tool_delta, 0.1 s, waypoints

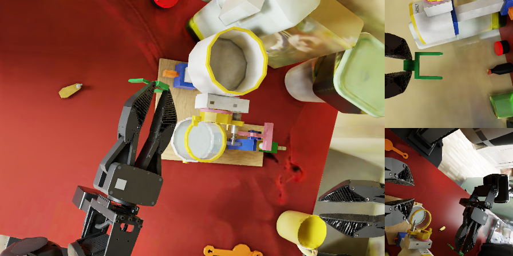R 427 524 -114, -68 73 -6, -19 -10 98, 23. L 179 593 61, 31 -2 95, -93 -23 30, 19. Camera 868, 37 93 1, 93 -37 0

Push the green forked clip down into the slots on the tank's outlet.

R500500499500500500501 L467466497497500480481
